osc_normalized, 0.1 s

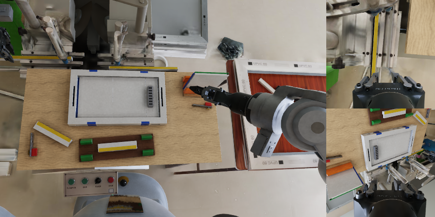R 369 -182 465, 46 48 -75, -1 85 53, 40. L 559 410 196, -6 -4 -100, -99 -13 7, 32. Camera 142 9 1068, 27 -15 -95, 0 -99 16

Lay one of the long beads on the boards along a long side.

[0.000, 0.000, 0.000, 0.000, 0.000, 0.000, 0.21, 0.026, 0.017, -0.017, 0.006, -0.011, -0.008, 0.38]
